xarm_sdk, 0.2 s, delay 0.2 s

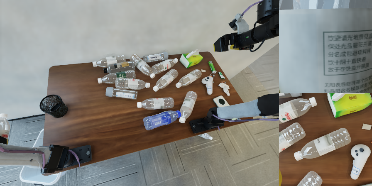R 276 -408 322, 48 1 -88, 0 -100 -1, 94. L 112 641 22, 11 -16 -98, 7 -98 17, 53. Camera -69 145 687, 43 -23 -87, -24 -96 13
right.set_servo_cartesian([276.2, -407.9, 322.2, -179.3, -28.8, -0.5])
right.set_gripper_position(850)
left.set_servo_cartesian([112.2, 641.0, 22.4, 170.1, -5.3, 5.2])
left.set_gripper_position(482)

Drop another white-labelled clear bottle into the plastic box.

right.set_servo_cartesian([276.1, -407.8, 322.4, -179.3, -28.8, -0.5])
left.set_servo_cartesian([103.7, 664.5, 13.4, 168.7, -8.3, 4.4])
left.set_gripper_position(422)
